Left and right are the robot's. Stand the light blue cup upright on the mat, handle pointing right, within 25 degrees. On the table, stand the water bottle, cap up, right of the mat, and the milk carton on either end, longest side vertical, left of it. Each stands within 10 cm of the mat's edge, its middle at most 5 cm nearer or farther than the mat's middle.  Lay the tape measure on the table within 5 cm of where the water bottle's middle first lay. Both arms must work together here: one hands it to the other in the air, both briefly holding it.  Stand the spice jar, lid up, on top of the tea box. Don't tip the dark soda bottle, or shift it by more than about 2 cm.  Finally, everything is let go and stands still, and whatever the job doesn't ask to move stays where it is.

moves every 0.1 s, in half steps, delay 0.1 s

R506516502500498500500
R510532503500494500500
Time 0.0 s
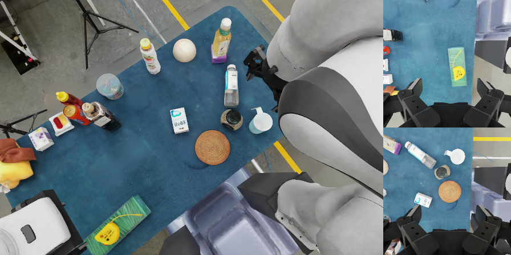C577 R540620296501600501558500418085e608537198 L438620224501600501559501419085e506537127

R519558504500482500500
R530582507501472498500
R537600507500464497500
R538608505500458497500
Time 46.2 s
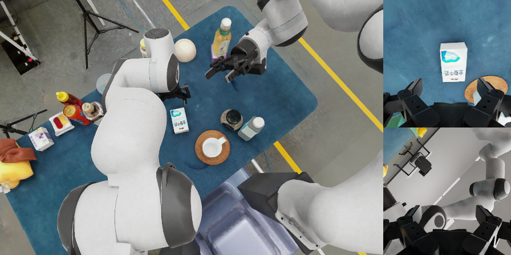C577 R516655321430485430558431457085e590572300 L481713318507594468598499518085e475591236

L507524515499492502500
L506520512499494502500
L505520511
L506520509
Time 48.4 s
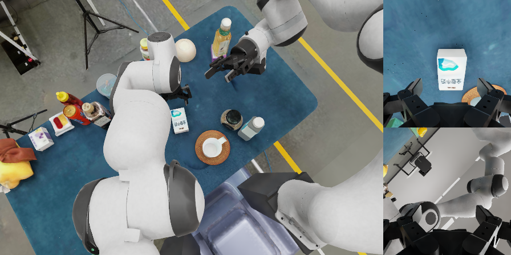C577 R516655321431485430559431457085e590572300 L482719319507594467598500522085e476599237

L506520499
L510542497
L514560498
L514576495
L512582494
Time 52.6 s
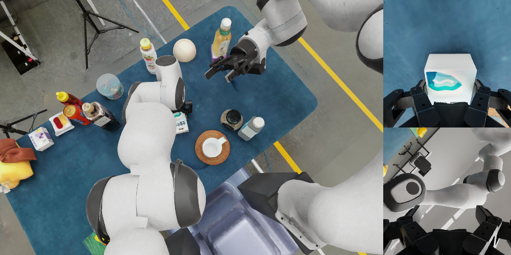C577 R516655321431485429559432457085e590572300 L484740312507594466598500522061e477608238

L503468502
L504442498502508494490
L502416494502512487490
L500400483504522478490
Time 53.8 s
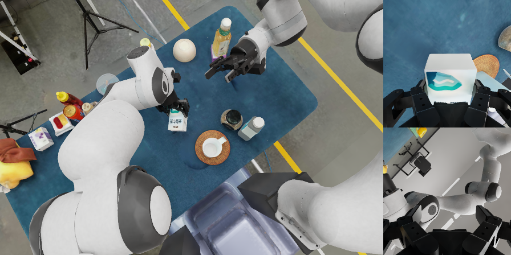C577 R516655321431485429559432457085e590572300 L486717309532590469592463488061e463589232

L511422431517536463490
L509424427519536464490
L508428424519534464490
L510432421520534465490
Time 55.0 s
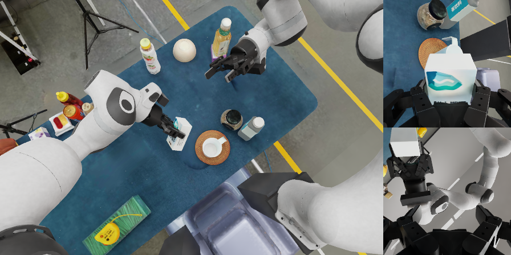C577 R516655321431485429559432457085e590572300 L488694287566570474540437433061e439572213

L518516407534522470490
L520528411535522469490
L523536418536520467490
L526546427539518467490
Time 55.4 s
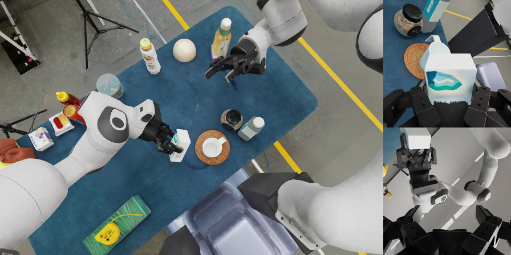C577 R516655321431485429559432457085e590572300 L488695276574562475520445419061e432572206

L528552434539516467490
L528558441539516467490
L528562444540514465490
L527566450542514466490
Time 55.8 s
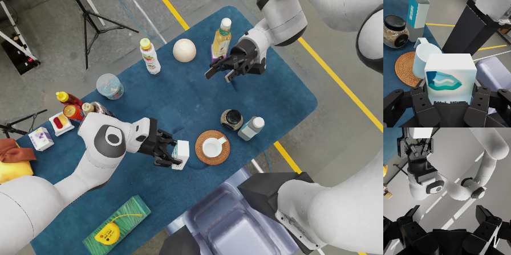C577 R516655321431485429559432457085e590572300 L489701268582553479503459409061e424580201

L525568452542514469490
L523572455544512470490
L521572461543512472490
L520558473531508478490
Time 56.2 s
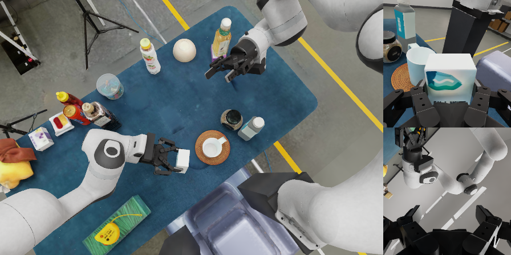C577 R516655321431485429559432457085e590572300 L490709262589543483491480402061e416592196

L521552478525506483490
L520546480518506489490
L518540479514506491490
L516536477513506492490
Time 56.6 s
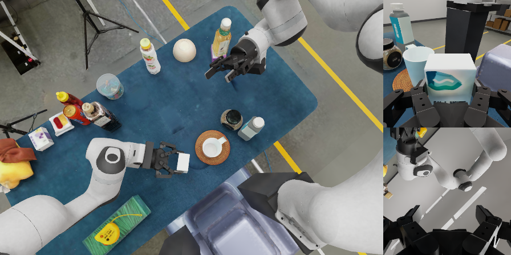C577 R516655321431485429559432457085e590572300 L491716261592536487488494401061e413602194

L516530477510506493490
L515528476506504495490
L515526476504504495490
L516524475
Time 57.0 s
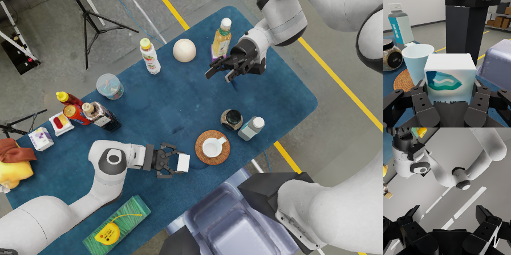C577 R516655321431485429559432457085e590572300 L491720261593534488488500401061e412607193

L516522475
L516516475
L515512476
L515508476500506500490
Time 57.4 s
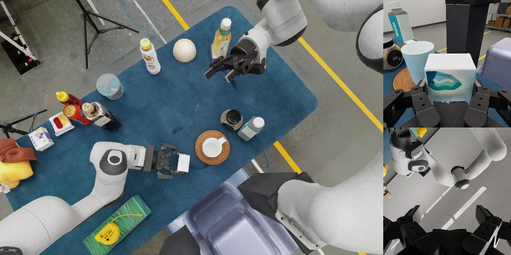C577 R516655321431485429559432457085e590572300 L491723261594534489489501401061e412609193

L514506473500506500490
L514504473500506500490
L516504475498506499490
L515502476
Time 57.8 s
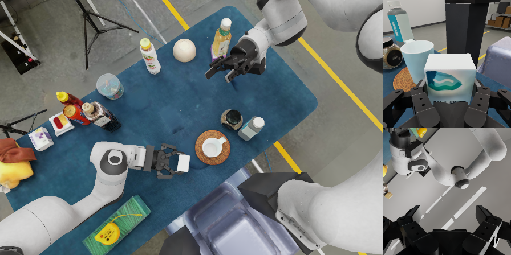C577 R516655321431485429559432457085e590572300 L491723260593534489488501401061e412610193

L513500479
L508500486
L502498494
hold
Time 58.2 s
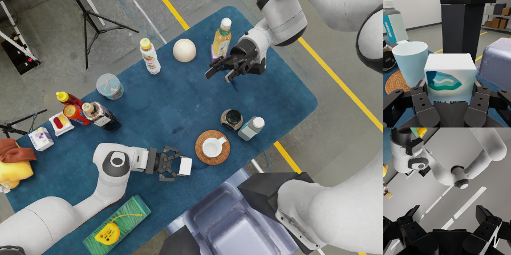C577 R516655321431485429559432457085e590572300 L493724258594533486486500401061e412611193

L496498502
L496498502
hold
hold
hold
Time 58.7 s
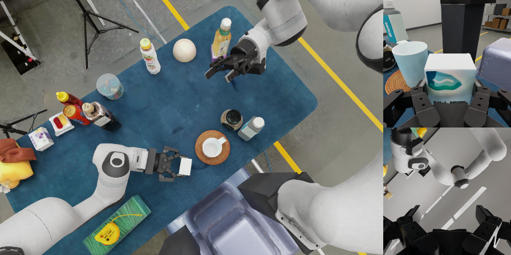C577 R516655321431485429559432457085e590572300 L493724257594533487486500401061e412611193

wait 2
L500504503
L500510503
L500512503
L500518503
L500524503
L500528503
L501532506
L502536507
L503538510e514520525
L504540508e514520528
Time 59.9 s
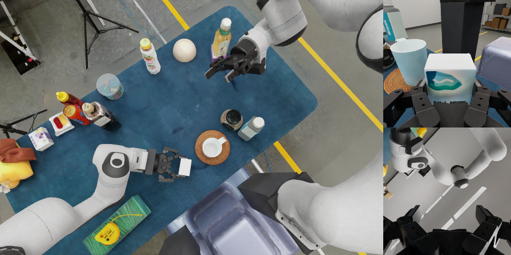C577 R516655321431485429559432457085e590572300 L492725257593533487486500401061e412611193

L503540510
L503534512
L504532515
L504532515
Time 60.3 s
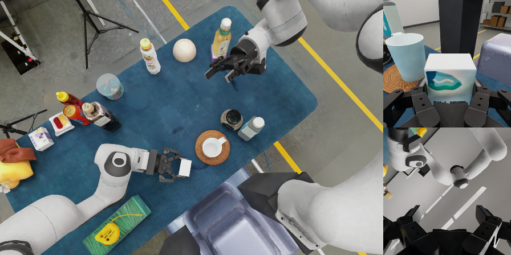C577 R516655321431485429559432457085e590572300 L492729256593534485484500401061e413613195

L503532512
L503534512
L503538512e517520527
L500500500500500500490
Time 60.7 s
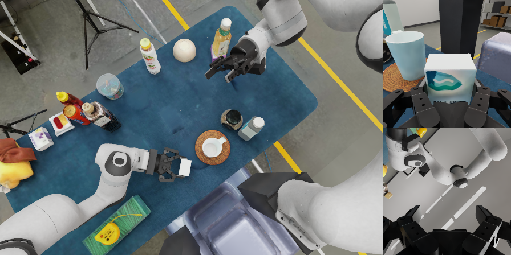C577 R516655321431485429559432457085e590572300 L492730257593534485485500401061e413614195

hold
hold
hold
L498502499500500500525
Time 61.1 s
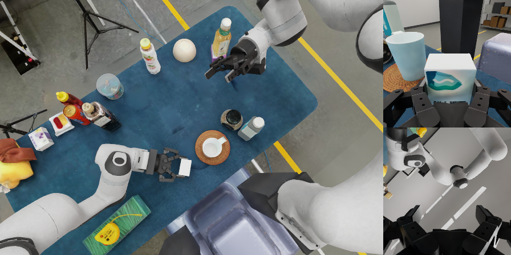C577 R516655321431485429559432457085e590572300 L492730257593533485485500401061e414613196

L498502499500500500525
L498502499500500500525
L498502499500500500518
L497504498500500500510
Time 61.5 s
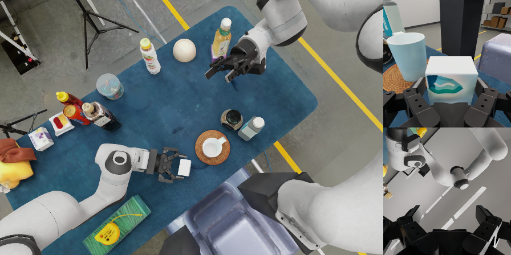C577 R516655321431485429559432457085e590572300 L492729257593533486485500401080e414612198

L498506496
L500506497
hold
hold
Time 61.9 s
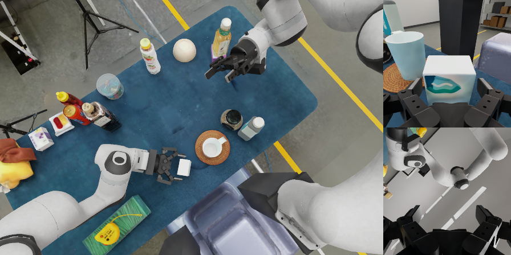C577 R516655321431485429559432457085e590572300 L492730256593534485485500401085e415611198

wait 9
L499500504
L499500504
L498500506
L498500503
hold
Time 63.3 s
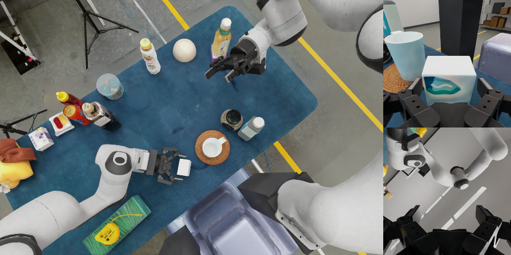C577 R516655321431485429559432457085e590572300 L492730256593533485485500401085e415612198

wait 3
L483494503
L469488505
L443476508
L421468510
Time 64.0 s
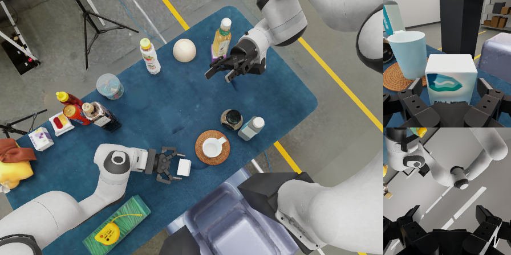C577 R516655321431485429559432457085e590572300 L490730257593533486485500401085e414612197

L428470504
L423462493505506511500
L423456481507510518500
L427454474509512521500
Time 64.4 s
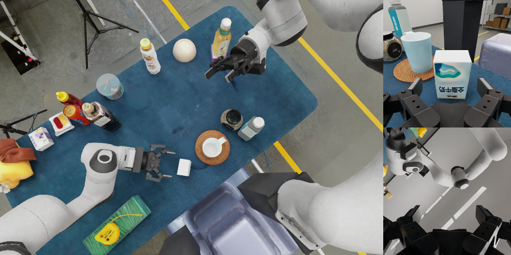C577 R516655321431485429559432457085e590572300 L481727259594532488487501401085e413610195

L415438453513516529500
L406426432517518537500
L399416411521522545500
L397412397522522551500
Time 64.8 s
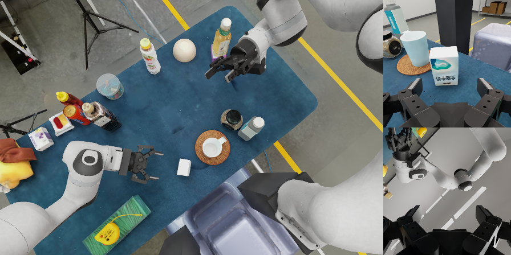C577 R516655321431485429559432457085e590572300 L467720257589544486481507402085e412598190

L411418395521522550500
L427428397519520546500e560324448
L439436404515520543500e567342455
L446444408514520542500
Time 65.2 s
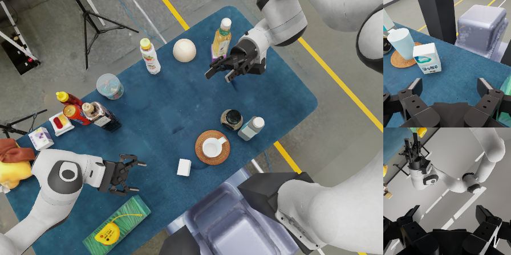C577 R516655321431485429559432457085e590572300 L452709246577562485471514405085e415577180

L447446410512520541500
L446448411513520539500
L444448407513520539500
L443450404513520539500
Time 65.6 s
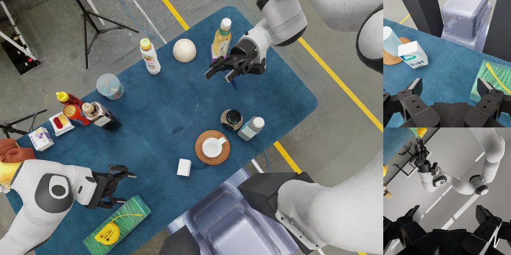C577 R516655321431485429559432457085e590572300 L444702236565574484461515409085e423561174

L445450403511520540500
L446452401509520541500
L446454401509522541500
L447456400508522540500
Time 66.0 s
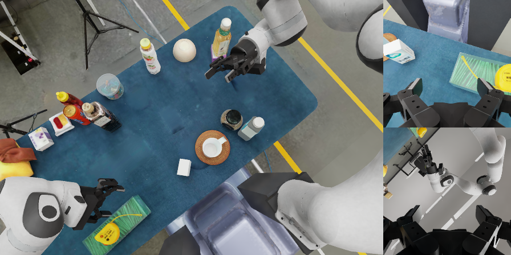C577 R516655321431485429559432457085e590572300 L435695226552584485451515414085e433549168

L447460397508522540500
L447466392505522541500
L451470395505522541500
L465478415501516533500
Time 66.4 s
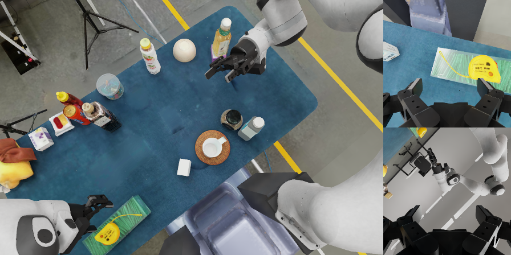C577 R516655321431485429559432457085e590572300 L426690215537592486441512420085e446539165

L472488423500514530500
L478498432501514526500
L480504436502512524500
L482506440500510520500
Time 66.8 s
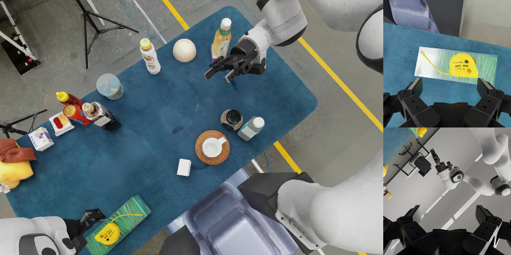C577 R516655321431485429559432457085e590572300 L421689206526596486435506424085e455535165

L486510448500508517500
L489512457499506514500
L492516467501506513500
L496516472500502510500
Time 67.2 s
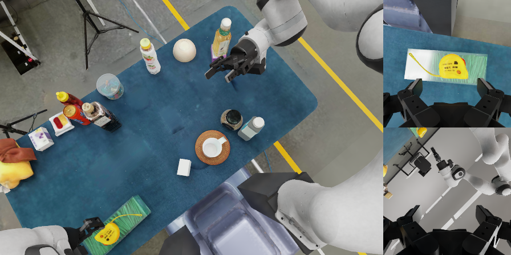C577 R516655321431485429559432457085e590572300 L419690201520597485431503427085e457534164

L500514480501500508500
L502516487501498508500
L504520491502498507500
L508520493501498506500
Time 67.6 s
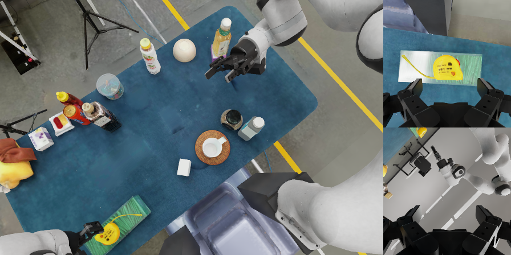C577 R516655321431485429559432457085e590572300 L418691198517597484430501429085e456534164

L508516496
L508512499502496504500
L507508500502496504500
L504506501502496504500
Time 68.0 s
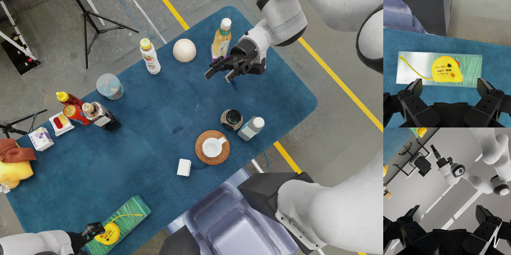C577 R516655321431485429559432457085e590572300 L419693197517597484430501429085e454535163

L503506500501496506500
L504504498
L504504498
L504502498
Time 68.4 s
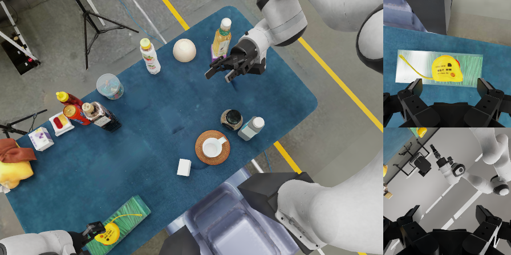C577 R516655321431485429559432457085e590572300 L419694197516598485431500428085e454535163

hold
hold
hold
hold
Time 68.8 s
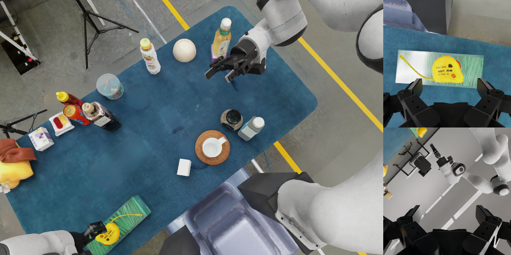C577 R516655321431485429559432457085e590572300 L419694197515598485431500428085e454535163

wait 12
L500508500
L502520501
L506542505
L513564509502502497500
L519582511505500494500
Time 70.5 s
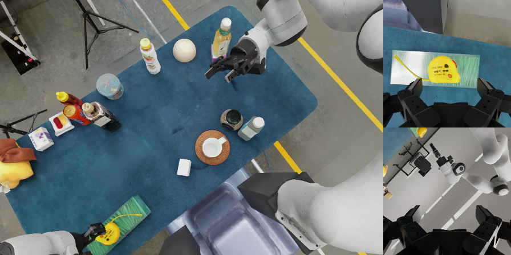C577 R516655321431485429559432457085e590572300 L419696196512598483430496429085e452536163

L519588511506500492500
L515586511504498491500
L510568510503498492500
L506558509502498494500
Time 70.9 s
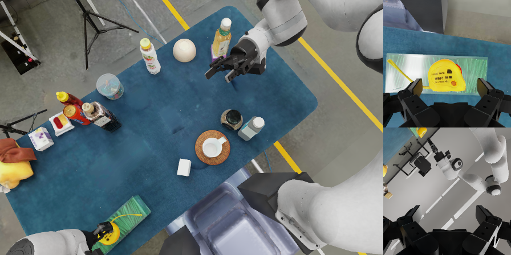C577 R516655321431485429559432457085e590572300 L421705195513598484429498430085e441542164

L503550510
L501546508
L500542507
L501540506
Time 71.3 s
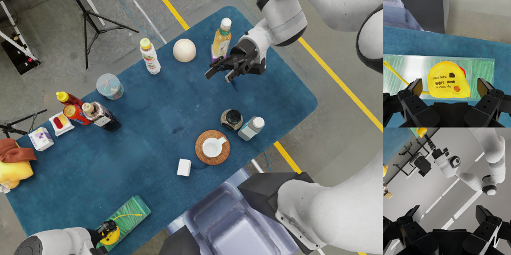C577 R516655321431485429559432457085e590572300 L422710195514598484429498430085e435546165

L500532507
L501532506
L502530504
L504532501
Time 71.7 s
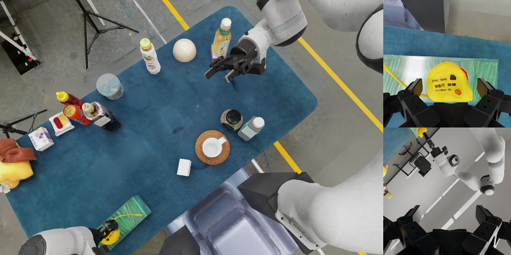C577 R516655321431485429559432457085e590572300 L423713195514598484429498430085e433549167

L503528502
L502524504
L500520507
L497516508
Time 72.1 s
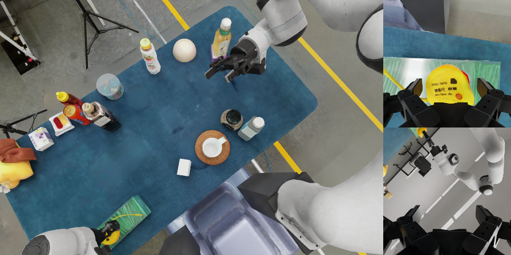C577 R516655321431485429559432457085e590572300 L424715194514598484429499429085e431550167

L497516508
L498514506
L499514504
L500512503
